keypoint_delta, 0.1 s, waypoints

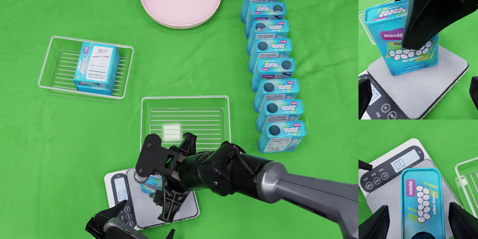R -37 841 227, -48 86 15, 28 -1 96, 59. L -64 862 156, 40 47 79, 86 11 -50, 99. Camera 948, 0 92 39, 100 0 0

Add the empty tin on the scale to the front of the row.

R537434492498500497501499505 L500500500504501498496499502
